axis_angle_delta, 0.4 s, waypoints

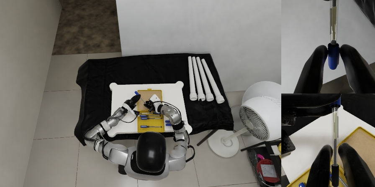R 336 28 195, 43 76 -48, 85 -52 -7, 7. L 367 82 227, 82 -57 -1, 31 47 -83, 16. Camera -119 39 1155, 48 3 -88, 10 -100 2

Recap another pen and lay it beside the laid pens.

right position: 0.0 0.0 0.0; rotation: 0.30 0.15 0.94 0.4; gripper: 0.0
left position: -0.5 -0.7 -0.6; rotation: -0.98 -0.01 -0.21 0.3; gripper: 0.0
